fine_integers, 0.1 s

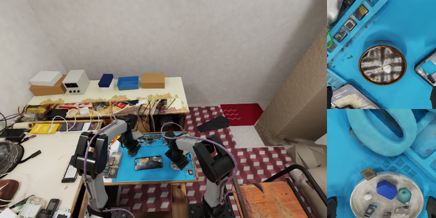R 254 -111 24, 0 0 -100, -75 -66 0, 81. L 335 164 72, -1 3 -100, -70 -72 -1, 89. Camera -123 -26 888, 69 -2 -72, -4 -100 -1
25424,-11098,2372,28590,-12988,57,8135,33452,16398,7225,-28890,11690,392,8933

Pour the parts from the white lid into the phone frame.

24876,-11229,1759,28544,-12896,-37,8086,33452,16398,7225,-28905,11697,389,8929
